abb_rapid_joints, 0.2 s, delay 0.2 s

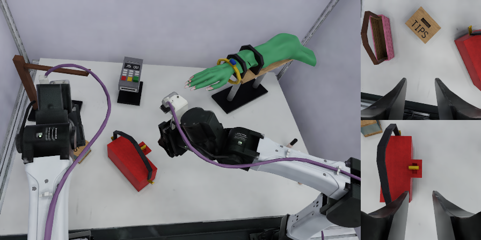R joints 61 96 86 -28 19 13, 265 82 226, 65 51 -56, 63 -78 2, 33. L joints 5 62 72 -59 -4 -5, 256 342 240, 64 14 -75, 20 -98 -1, 40. Camera -118 200 859, 56 -21 -80, -11 -98 18
T_ROB_R: MoveAbsJ [60.9,95.8,86.3,-27.9,18.9,12.7], vmax, fine, tool0;
T_ROB_R: g_MoveTo 32.8;
T_ROB_L: MoveAbsJ [5.3,62.0,71.5,-58.5,-3.6,-4.9], vmax, fine, tool0;
T_ROB_L: g_MoveTo 39.8;

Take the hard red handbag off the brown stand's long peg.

T_ROB_R: MoveAbsJ [65.5,102.5,92.3,-25.1,23.9,16.0], vmax, fine, tool0;
T_ROB_R: g_MoveTo 33.2;
T_ROB_L: MoveAbsJ [6.2,62.2,72.5,-55.4,2.0,-0.5], vmax, fine, tool0;
T_ROB_L: g_MoveTo 40.4;
